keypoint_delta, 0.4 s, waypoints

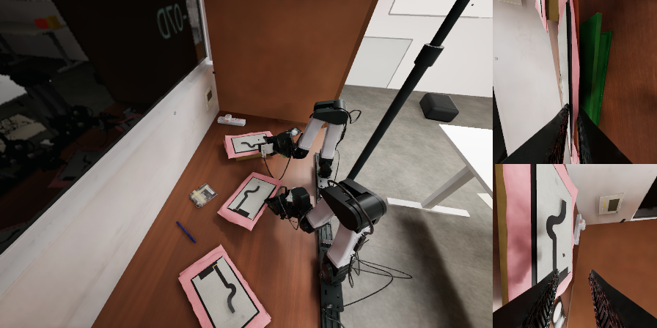R 107 721 858, -58 27 77, -8 -96 27, 40. L 96 763 479, -72 43 55, 34 90 -26, 10. Camera 835, 0 73 69, 100 0 0

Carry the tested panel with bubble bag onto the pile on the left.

R500500500500500500500500500 L493443506493485505501503499
